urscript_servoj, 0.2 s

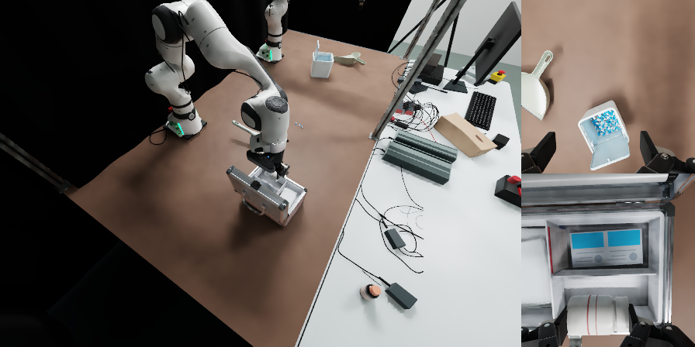R joints -3 26 -10 -105 6 131 82, 634 -655 142, 0 0 -100, -99 12 0, 64. L joints 5 6 -10 -84 3 91 -4, 589 499 461, 1 3 -100, -1 -100 -3, 90. Camera 860 -1142 870, -30 51 -81, 86 51 1
servoj([-0.0450, 0.4489, -0.1771, -1.8322, 0.0992, 2.2789, 1.4392]) # right
rq_move(74) # right
servoj([0.0828, 0.1010, -0.1738, -1.4708, 0.0513, 1.5849, -0.0769]) # left
rq_move(0) # left

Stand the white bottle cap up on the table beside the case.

servoj([-0.0248, 0.4186, -0.1793, -1.7980, 0.0879, 2.2079, 1.4674]) # right
rq_move(189) # right
